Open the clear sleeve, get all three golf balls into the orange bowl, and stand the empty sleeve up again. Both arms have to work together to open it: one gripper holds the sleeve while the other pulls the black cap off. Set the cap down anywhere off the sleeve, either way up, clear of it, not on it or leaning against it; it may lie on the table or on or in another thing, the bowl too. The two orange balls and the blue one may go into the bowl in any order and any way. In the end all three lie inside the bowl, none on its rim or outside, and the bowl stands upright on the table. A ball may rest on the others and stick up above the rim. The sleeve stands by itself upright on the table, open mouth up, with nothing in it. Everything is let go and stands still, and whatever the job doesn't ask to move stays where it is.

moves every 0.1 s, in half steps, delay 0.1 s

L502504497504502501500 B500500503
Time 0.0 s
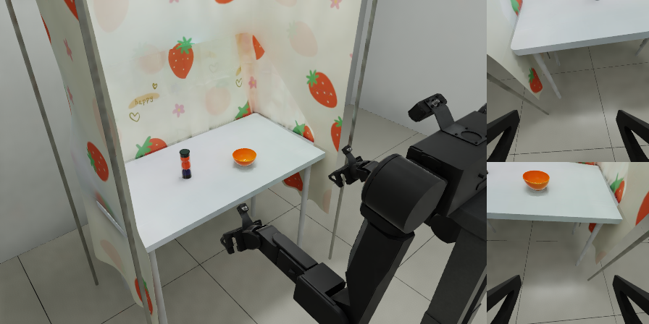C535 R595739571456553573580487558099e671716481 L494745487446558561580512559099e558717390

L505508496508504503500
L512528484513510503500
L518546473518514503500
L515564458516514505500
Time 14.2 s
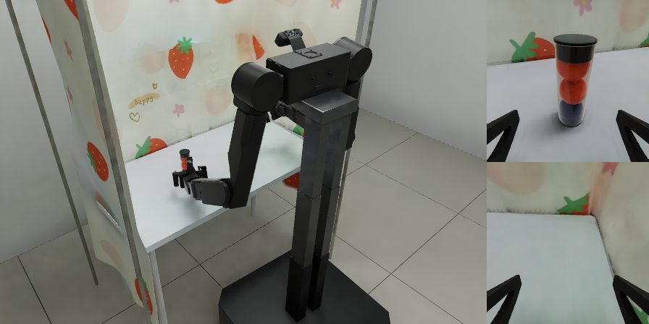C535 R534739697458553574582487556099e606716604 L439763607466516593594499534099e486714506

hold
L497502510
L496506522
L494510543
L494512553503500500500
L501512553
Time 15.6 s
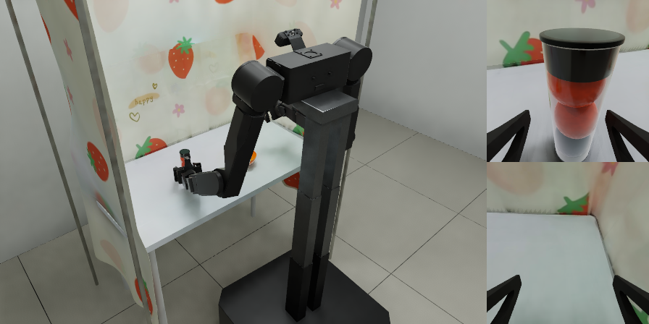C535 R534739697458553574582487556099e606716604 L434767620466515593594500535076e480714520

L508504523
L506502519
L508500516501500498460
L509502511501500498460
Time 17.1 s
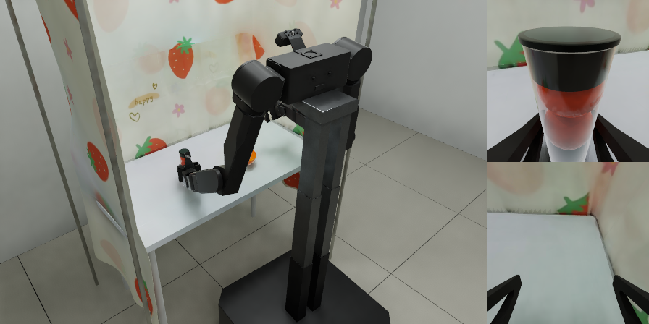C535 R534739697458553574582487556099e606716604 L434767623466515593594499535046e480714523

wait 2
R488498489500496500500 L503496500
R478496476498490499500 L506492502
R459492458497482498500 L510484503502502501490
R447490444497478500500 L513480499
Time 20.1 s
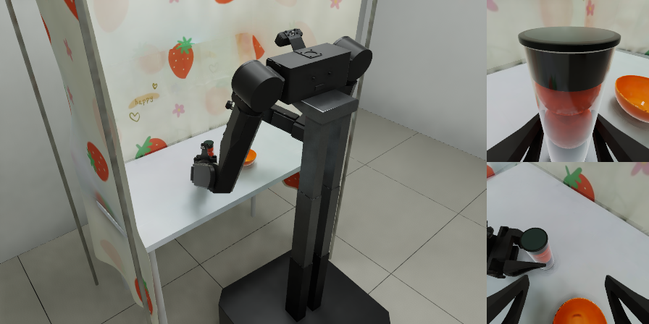C535 R478733638424564510511498599082e588716609 L464762633516516597599496484046e474711525

R461492465497486500500e476490522 L480486503503506507490
R473496476501488498500 L479486502503504507490
R480500483498492499500 L478488499501502506490
R483500483498494499500 L480488498
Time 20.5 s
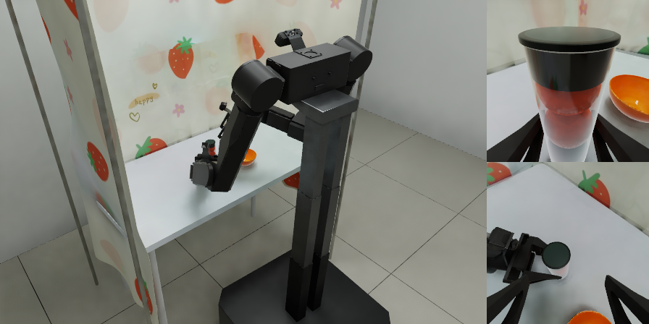C535 R474732634424565505505498600082e584715611 L465761634519516597598497481046e473711526

R481498482497494500500 L478486499504502505490
R480494480497494500500 L480486498504502505490
R478494482497494500500e489492519 L478488499501502506490
R478494482499492502500e489490522 L477488498
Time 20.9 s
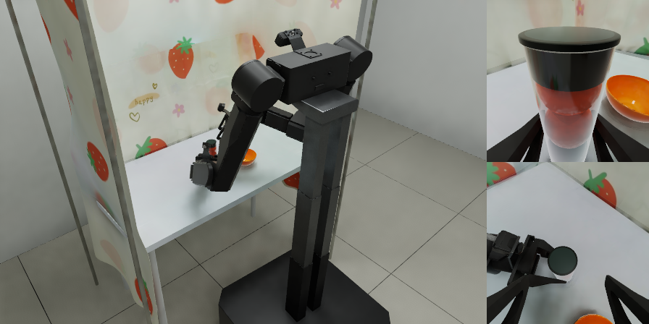C535 R471732631423564501501501600082e583715612 L466761634521516596598497479046e473711526

R487498488503492500500 L476488500
R498504499 L474486498504500505490
R501506498 L474486498504500505490
R500504500 L474488498
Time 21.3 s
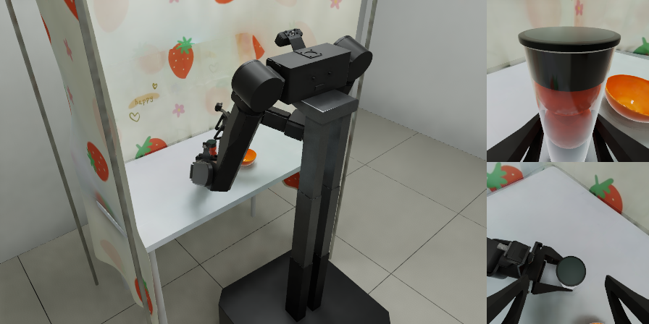C535 R470731630423564500500500600082e582714613 L466761634521515596598497479046e472710526

R500504500 L474488498
R500504500 L480490498
L488494499
L497496500
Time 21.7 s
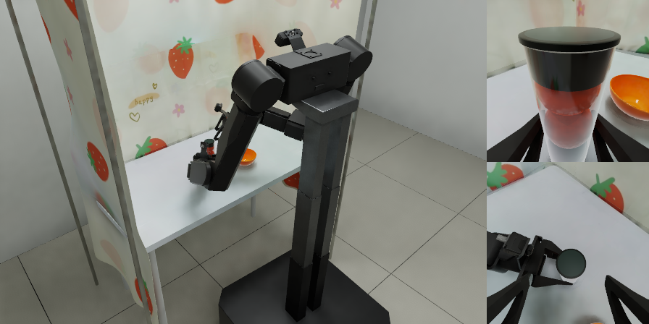C535 R469731630423564499499500600082e582714613 L463760633521515597598499479046e471710526

hold
hold
hold
hold
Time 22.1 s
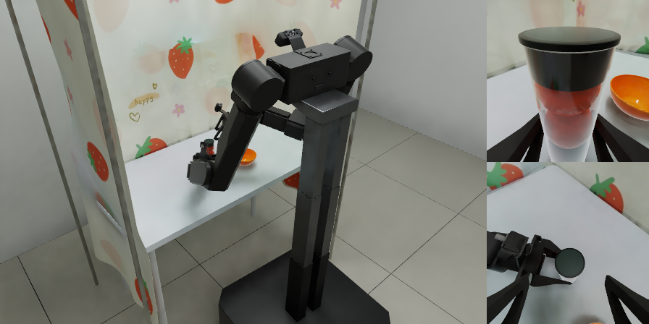C535 R470732630423564499499500600082e581714614 L463760633521515597598499479046e471710526

hold
R494506501500500500496
R489514502500500500496
R480526503500502497494
R473530500
R471526496
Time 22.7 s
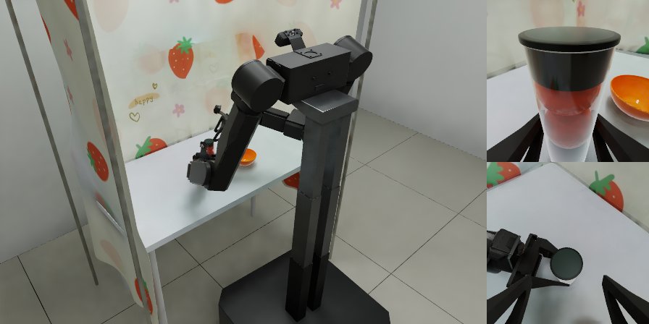C535 R468736632424565501500499600074e580713615 L463760633521515597598499479046e471710526

R469516488499498502495e476490512
R473512490499498502495e481490513
R480512493
R485512497
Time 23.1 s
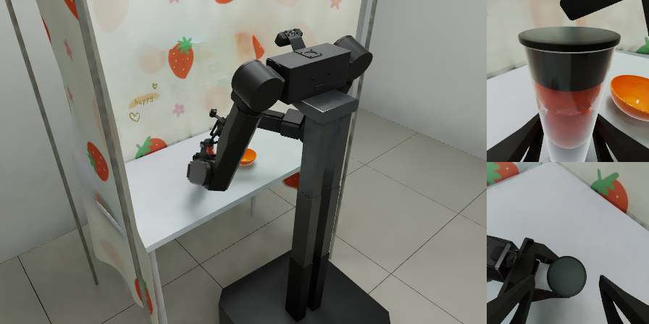C535 R463740632424565500499500600069e577711618 L463760633521515597598499479046e471710526

R485510494
R484504491
R480500490
R478500489e485492511
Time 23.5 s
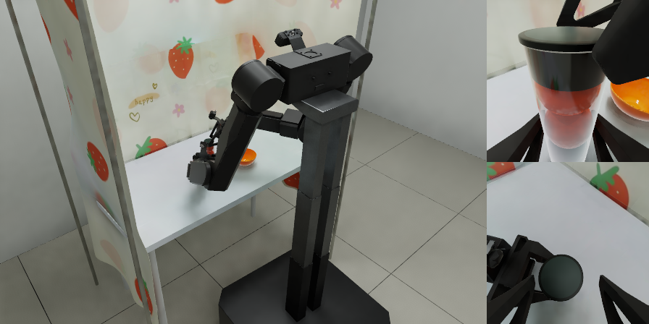C535 R463742633424565500500500600069e576711619 L463760633521515597598499479046e471710526

R482498487500500500460e487492511
R491496489502498501460
R496496495500500500460
R498498496500500500460
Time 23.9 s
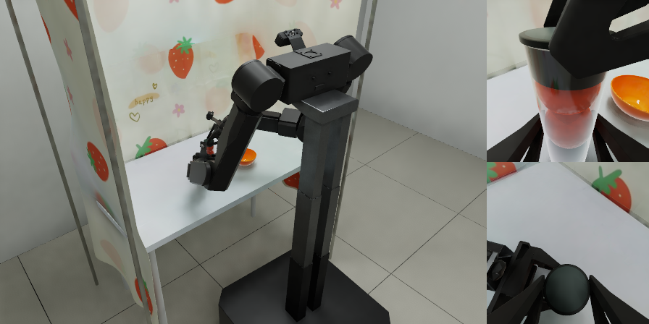C535 R460742631424565500499500600047e574710620 L463760633521515597598499479046e471710526

R498498496500500500460
R497496498500500500460
R498496496
R498498496
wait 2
R498488499
R500480500
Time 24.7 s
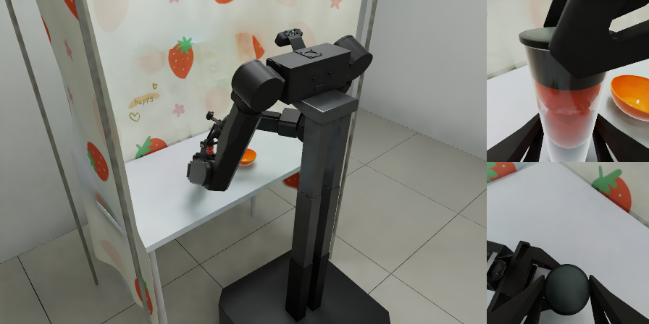C535 R461742631425566500499500600047e574710620 L463760633521515597598499479046e471710526

R497466500
R496454499
R494440498500500507490 L497506498
R491428499500498510490 L494512495
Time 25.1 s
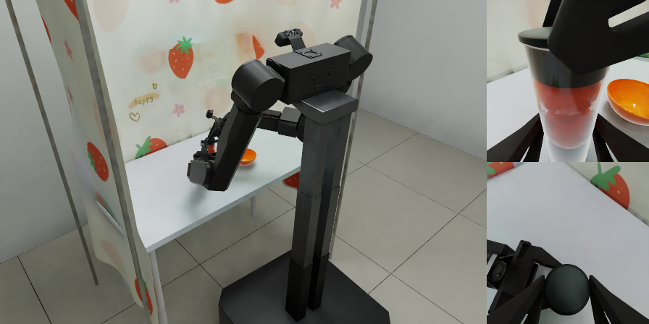C535 R462739631427569501501500600047e574710620 L465757634523512597597500477046e471710526

R490438497500498510490e499492514 L492518494494498501490
R492466504503500507490e499492514 L496512495
R498488503
R505498504
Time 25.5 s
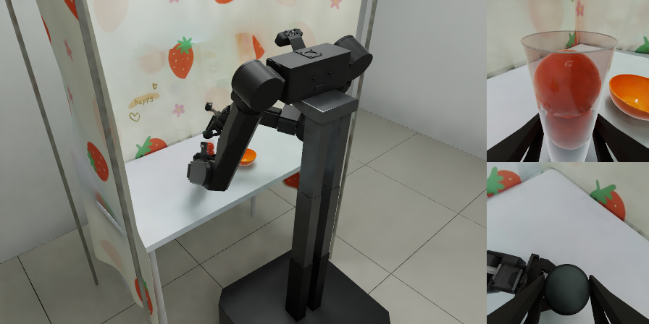C535 R460731630424565499500501600047e573709621 L464760633521515597598499479046e471710526

R504500505
R503498502
hold
hold
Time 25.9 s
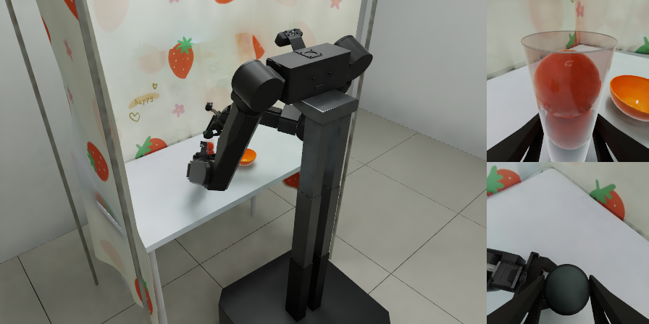C535 R460731631424565500500500600047e574709621 L463760634521515597598500478046e470710526

hold
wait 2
R515500503500504500490
R528500506500508500490
R554504507498512499490 L500500500499500502490
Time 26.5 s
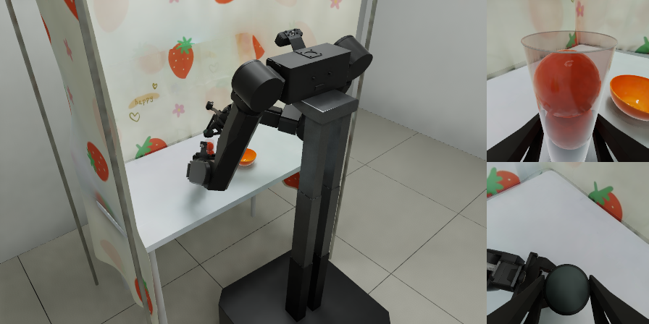C535 R461729632423564502501499600047e577710621 L463760634521515596598500478046e470710526

R574514507497516498490 L502498501498500503490
R575510512497516500490 L503498500496500505490
R571504514499516502490 L507494500496504509490
R571498517500518503490 L513498499489506515490
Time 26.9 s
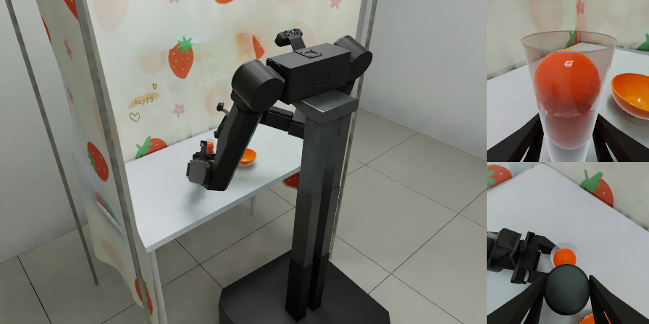C535 R475731633424565508511500599047e588713617 L463759634522519596597503478046e470710526

R578502515500520500490 L514500498488504516490
R553504509500512500490 L514496498496504509490
R549508508499512502490 L521502495493506510490
R558510515499516502490 L521510491485506517490
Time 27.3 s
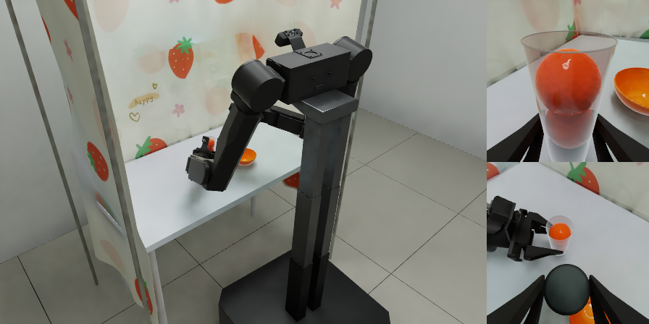C535 R487732635425564516521500598047e601715611 L463759635522529593596513474046e469709525

R577518516498518499490 L520502492486506519490
R579538513500518497490 L522498496487508518490
R569540513500518500490 L522498496487508518490
R569544510498516499490 L522500496486508519490
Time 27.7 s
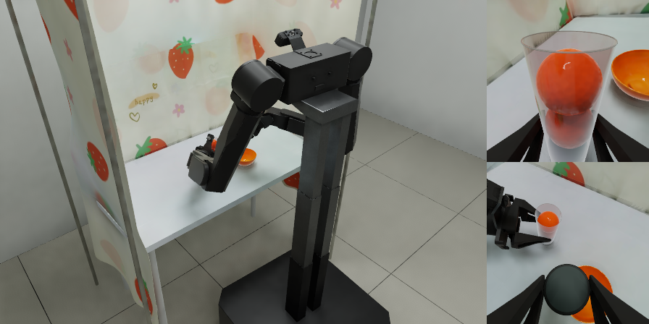C535 R499737636426564523530500595047e610715606 L465759635521540589592522469046e469709524

R569548513500516497490 L522498496486506519490
R571550514498516496490 L522498496486506519490
R569552513498516496490 L524498498489508519490
R547538510498512496490 L520500497493506510490
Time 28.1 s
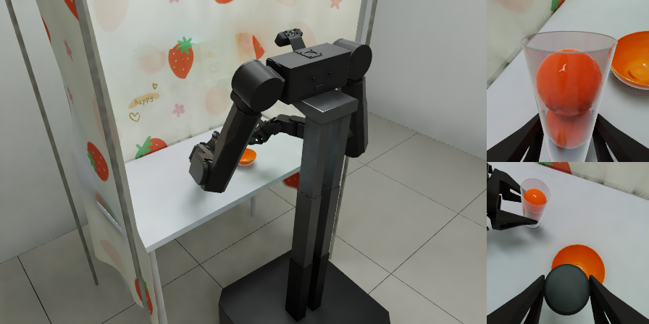C535 R510744638428563530539500592047e619715600 L467759636518552584587532462046e469709524

R550542509498512496490 L515502496492504511490
R557546514498516499490 L514504495487504518490
R577566513497518493490 L520500497487508518490
R563558506496512492490 L519496501493506510490
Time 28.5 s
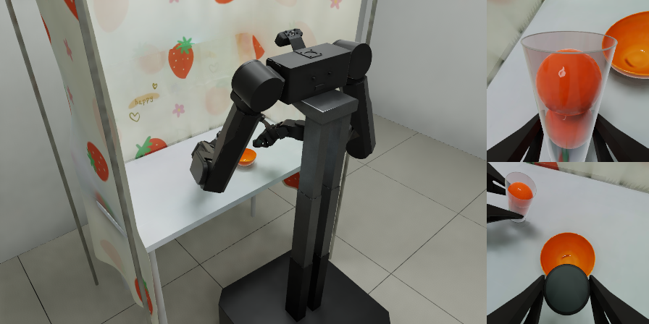C535 R520752639431563536547500588047e625713596 L470760634515561578582537455046e468709524

R557552509497512493490 L514496505492504514490
R561548515500516497490 L510496507489506519490
R576562511497518493490 L519490511490508517490
R559552503496510492490 L515488513496506512490
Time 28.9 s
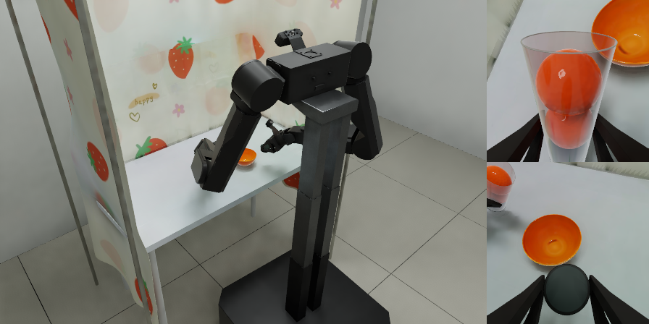C535 R528758641433562542553500585047e629712593 L470762633509570571576542449046e468708525

R555548505495510494490 L518490513496506512490
R559548513497514498490 L519498508490506517490
R568556512496516495490 L523494512491506516490
R556552501496512492490 L524488518497506508490
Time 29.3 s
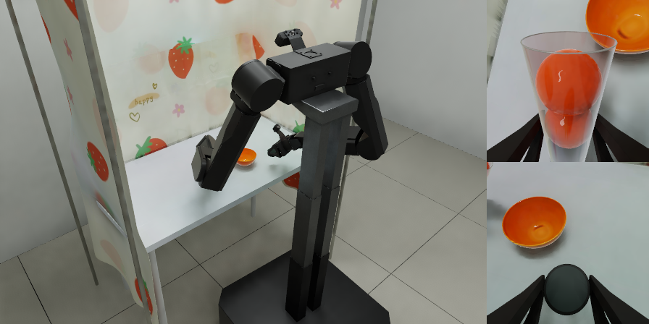C535 R536765643436562545558500581047e633711590 L470763633503576565569546444046e467708527

R540542502496508495490 L528488520495506511490
R533536506497508498490 L525492516490506517490
R537540507498508496490 L532490518493508513490
R532536503498506496490 L529490518499506509490
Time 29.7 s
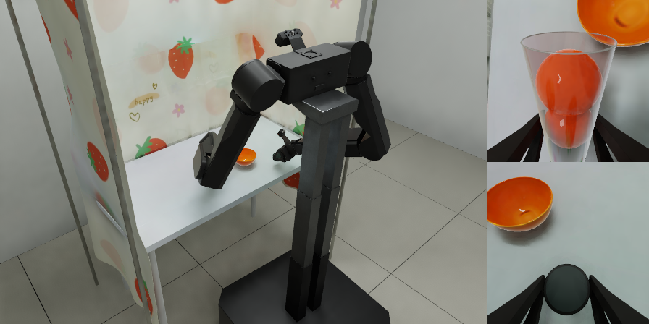C535 R540770644438562548561500580047e634710589 L471763633498580560562548438046e467708530

R527536500496506495490 L521492515495504511490
R522532501496504495490 L522494514493504513490
R519530501497504498490 L526490519495506511490
R515526503 L527490517496506509490
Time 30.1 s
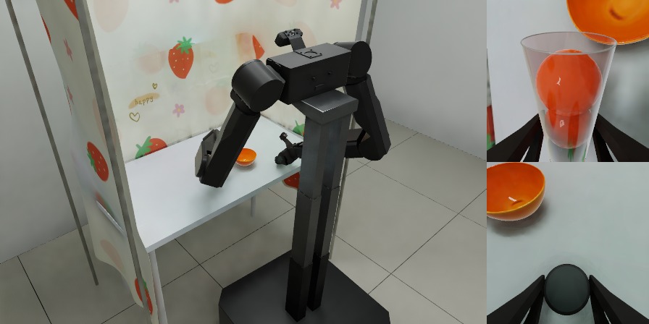C535 R543774643439563548561499579047e634710588 L472763633492583554556549433046e467707533

R513524502497504498490 L523490516498504506490
R510522503 L522492514497504508490
R508518506 L522492514496504509490
R505514506 L524492515
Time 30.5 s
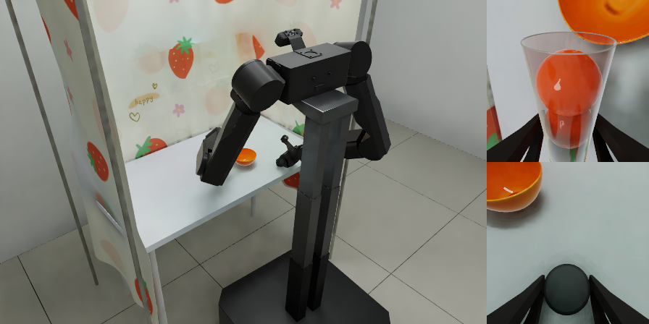C535 R544777643439564547561499579047e634710589 L473764634487585551550550429046e468707535

R504510505 L521490515
R502506504 L516492512
R504506505 L516492512
R504506505 L515492511
R502506504 L515492511
